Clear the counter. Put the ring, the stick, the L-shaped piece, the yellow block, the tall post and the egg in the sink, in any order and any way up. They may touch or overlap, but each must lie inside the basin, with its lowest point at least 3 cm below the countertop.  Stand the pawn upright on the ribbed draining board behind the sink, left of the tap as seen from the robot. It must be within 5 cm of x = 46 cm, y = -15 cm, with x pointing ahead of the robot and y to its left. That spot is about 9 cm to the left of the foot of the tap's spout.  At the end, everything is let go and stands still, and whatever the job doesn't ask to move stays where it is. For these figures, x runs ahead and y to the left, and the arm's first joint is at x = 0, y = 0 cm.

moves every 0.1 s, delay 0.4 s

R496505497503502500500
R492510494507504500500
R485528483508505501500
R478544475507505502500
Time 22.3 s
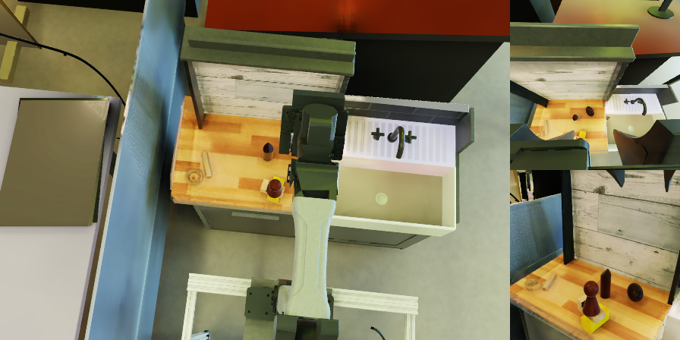C574 R532760344507569572600500490073

R475555469505506503500
R474558469505506503500
R477553471504506503500
R480549473503505503500
R487539478501504502500
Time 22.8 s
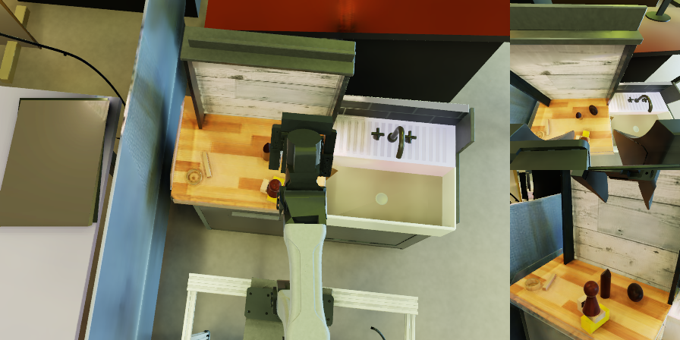C574 R526768337508564577599501489073

R491534481500503500500
R495525487499502499500
R497521490498501499500
R501515494497502499500
R502512496498502499500
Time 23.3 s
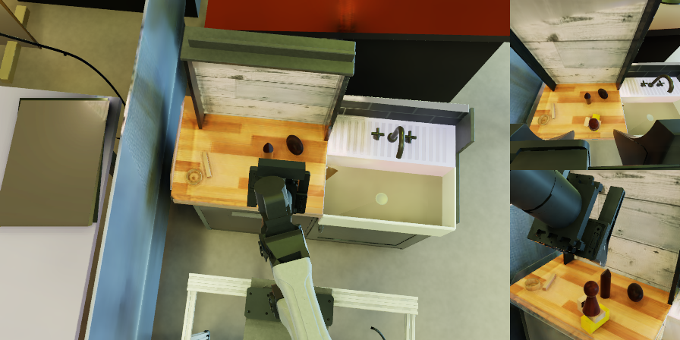C574 R516787324505562578600503491073

R502510497498502499500
R502511496498502499500
R502511496497502499500
R502512495497501499500
R502511496497501499500
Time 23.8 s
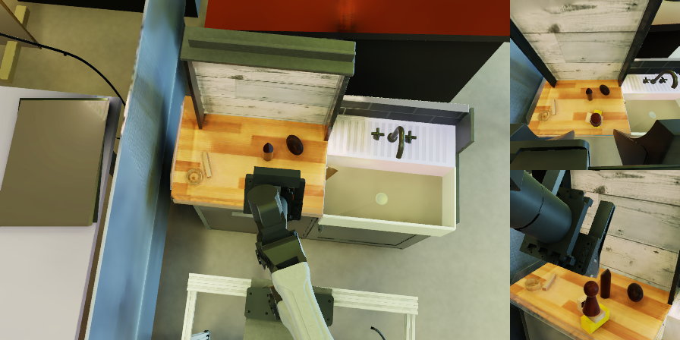C574 R514791322505562578600503491073

R502508496
R501504498
hold
hold
R500506508500498500500
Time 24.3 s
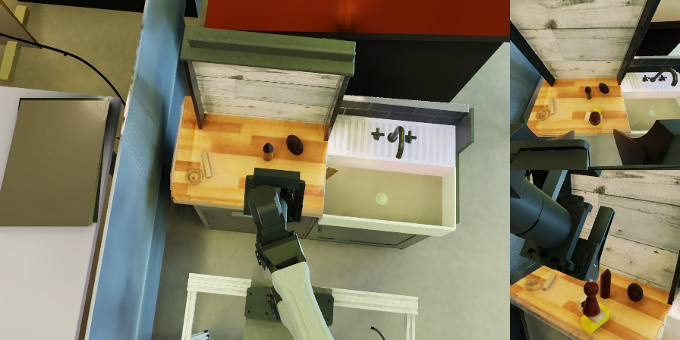C574 R514793321506563577599502490073

R500512517499496500500
R501516524500497500500
R502515529503497501500
R500514528505498501500
R499511529507498502500
R497513524506498502500
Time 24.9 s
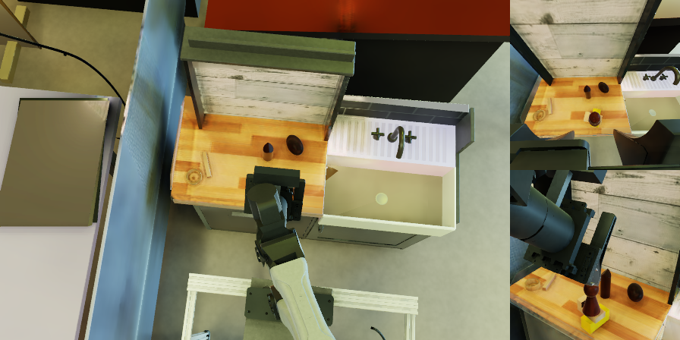C574 R515796323507565576599501489073

R496515520506498502500
R496512513505498501500
R497509510504497501500
R497501509504498501500
R497497508504498501500
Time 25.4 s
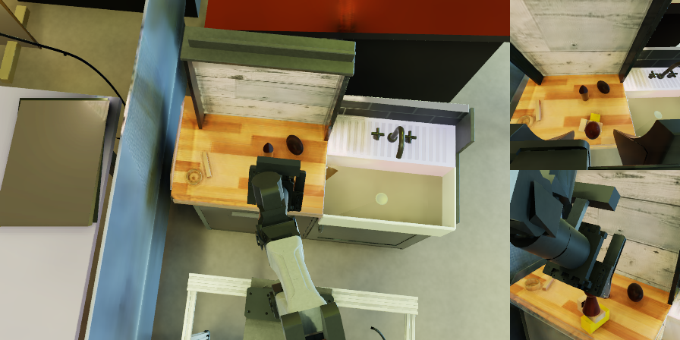C574 R517807329509567574599501488073

R498496506503498501500
R499497504502498501500
R499498503
R499498502
R499498502
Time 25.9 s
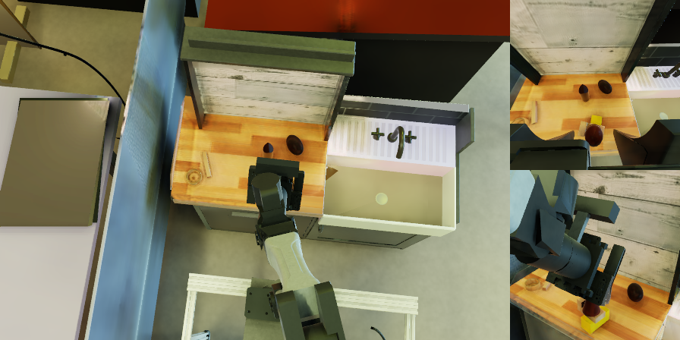C574 R516811331508565575599501488073

hold
hold
hold
hold
hold
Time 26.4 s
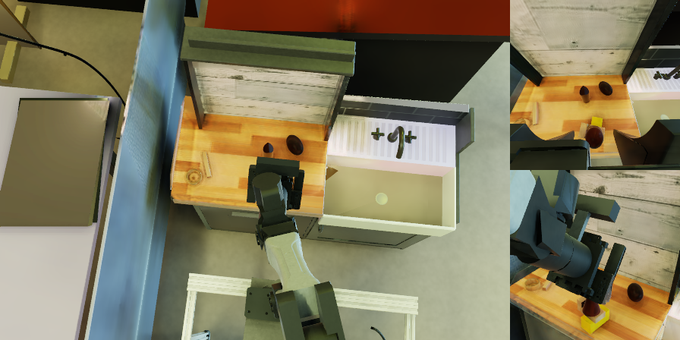C574 R516810332507564576599502489073

hold
hold
R501499500500500500460
R501500498499501500460
R501488493497500499460
R500477487496500499462
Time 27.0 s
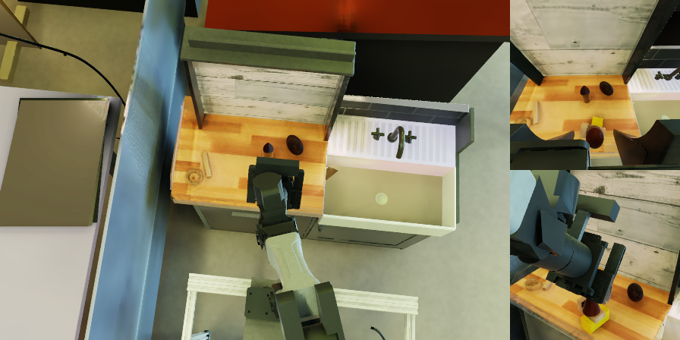C574 R516810332507564576599502490073

R499467492499500500473
R498464499501500500474
R499481498499500500475
R500495494496500499475
R501503492495500499490
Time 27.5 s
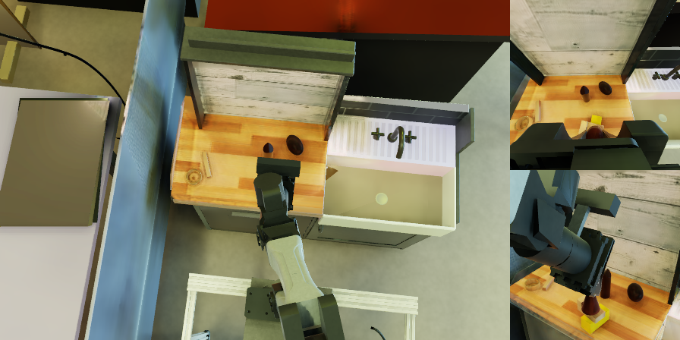C574 R516806331506564576599502490027

R500503494496500499490
R500500497
R499499498
R499498499
R499497500
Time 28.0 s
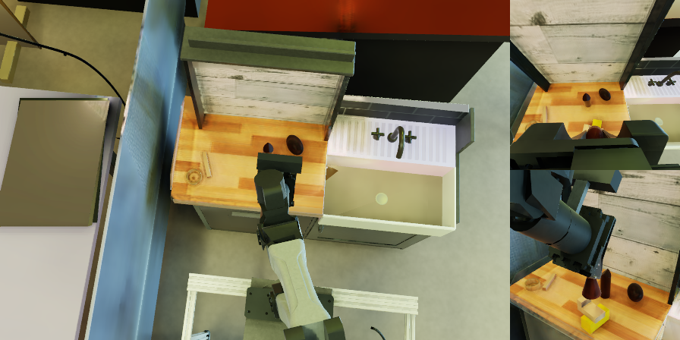C574 R516799331506563578599503490026

R499497501
R500498501
hold
hold
R509500502501496499490
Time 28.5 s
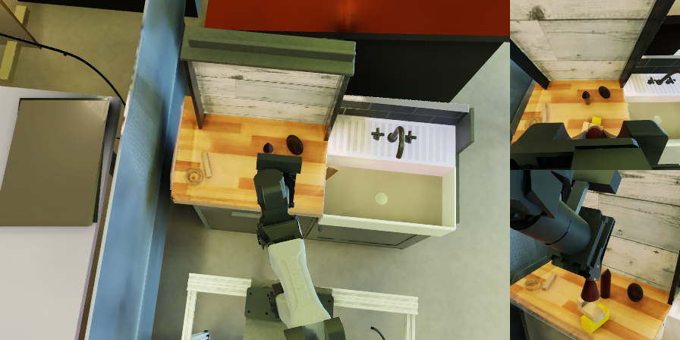C574 R516799330506564576600502490026

R519500503502490499490
R540497513503489498490
R555494523505489497490
R564497530504490497490
R566496537504490497490
R567494542505491497490
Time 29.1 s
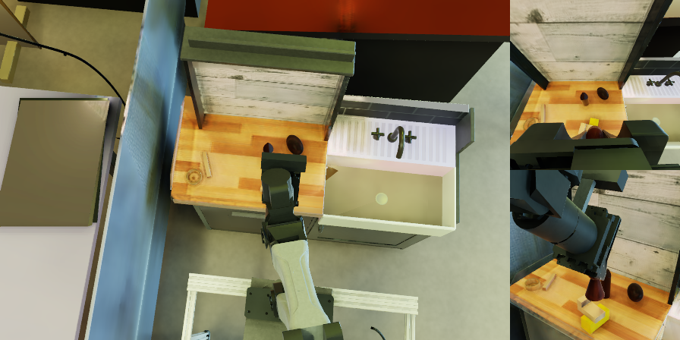C574 R521798331505564577600502491026

R568495543506492497490
R566502547506494497490
R565511550505496497490
R546524556505498498490
R531532559506499498490
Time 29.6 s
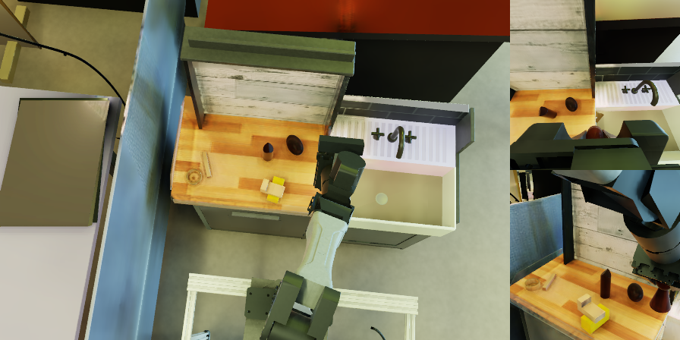C574 R551799341508566575599501489026

R515536551505499499490
R507536543504499499490
R504530529503500499490
R503526518501501500490
R503519508
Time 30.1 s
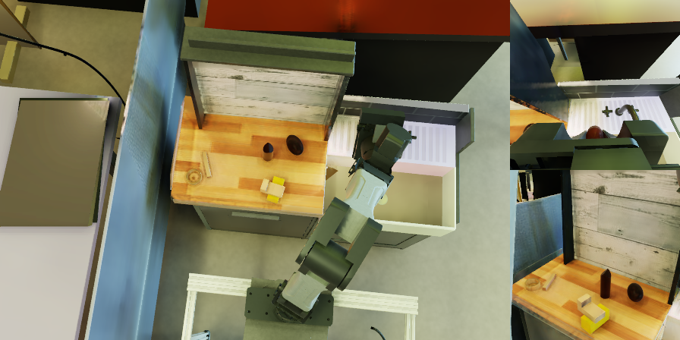C574 R572808360508564576599501488026

R501514502
R501509501
R501508500
R499510498
R499511497
